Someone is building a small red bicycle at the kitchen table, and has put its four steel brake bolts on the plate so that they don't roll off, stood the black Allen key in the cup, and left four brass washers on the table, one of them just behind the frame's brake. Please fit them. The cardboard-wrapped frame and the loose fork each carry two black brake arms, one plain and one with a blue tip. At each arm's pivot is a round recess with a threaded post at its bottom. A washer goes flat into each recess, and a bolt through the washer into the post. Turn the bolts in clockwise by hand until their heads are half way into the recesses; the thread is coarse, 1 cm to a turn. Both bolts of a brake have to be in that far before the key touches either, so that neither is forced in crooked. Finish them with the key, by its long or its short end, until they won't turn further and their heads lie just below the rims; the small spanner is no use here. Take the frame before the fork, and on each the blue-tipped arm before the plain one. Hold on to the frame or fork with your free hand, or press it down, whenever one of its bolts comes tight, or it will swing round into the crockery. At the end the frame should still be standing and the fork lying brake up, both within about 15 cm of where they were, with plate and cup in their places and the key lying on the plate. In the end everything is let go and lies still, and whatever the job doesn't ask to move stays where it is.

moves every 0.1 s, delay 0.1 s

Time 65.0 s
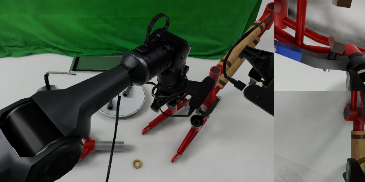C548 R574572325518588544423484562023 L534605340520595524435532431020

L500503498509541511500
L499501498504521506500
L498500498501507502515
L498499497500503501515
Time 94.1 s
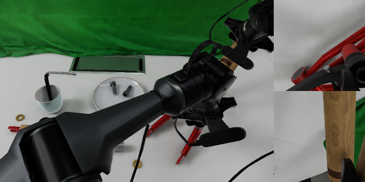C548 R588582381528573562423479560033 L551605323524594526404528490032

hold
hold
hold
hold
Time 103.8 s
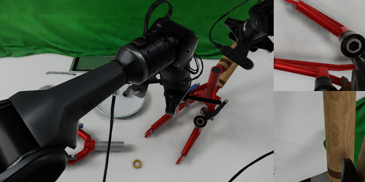C548 R588582381528573562423479560033 L536595334527593526528466590010

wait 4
L499502502
L498504503
L498507506499499500491
L497511509499498501491
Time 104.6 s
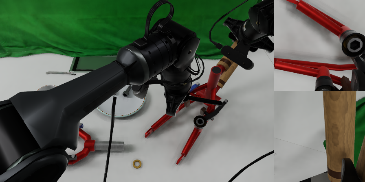C548 R588582381528573562423479560033 L537596334527593526528466590010

L497511509
L498508508
L498503507
L499501506
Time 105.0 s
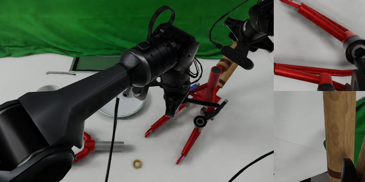C548 R588582381528573562423479560033 L536599335525593525528468591010

L499500505
L499500505
L499500505
L499500505
L499500504
L500499503
hold
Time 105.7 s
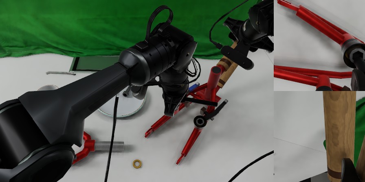C548 R588582381528573562423479560033 L536599336525593525527468591010

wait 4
L500500501
hold
hold
L500502500
L500504500
L500506500499500501491
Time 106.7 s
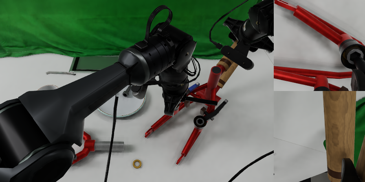C548 R588582381528573562423479560033 L536599336526593526526467591010

L499508500
L499507499
L499505499
L500507500
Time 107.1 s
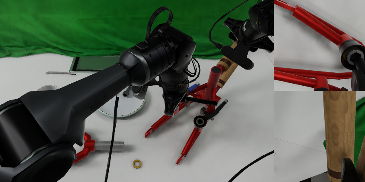C548 R588582381528573562423479560033 L536600337526593526526467591010

L501510501
L500510501
L500509501
L500509501
L500509501
L500509501
L500509501
L500509501
L500508501
L500507500
L499505500
L499501499
L498498499500500500491
L497497498
L497496498
L497496498
L497496498
L497497498
L497496498
L497497498
L498497498
L498497498
L499497498
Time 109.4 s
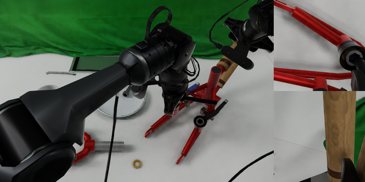C548 R588582381528573562423479560033 L536600337526593526526467591010

L499498498
hold
hold
hold
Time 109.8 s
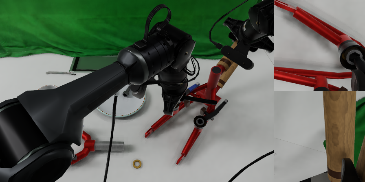C548 R588582381528573562423479560033 L535599336526593526526467591010

hold
L501500500
L502500500
L502502500
L501505501
L501507501
L502508501499500500491
L503504503
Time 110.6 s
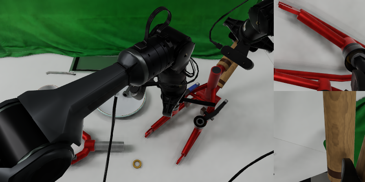C548 R588582381528573562423479560033 L535600336524594525527469591010

L503503503
L504506503
L506508504
L506508504
L506507504
L505507503
L505508503
L505508503
L505508503
L505507503
L504507503
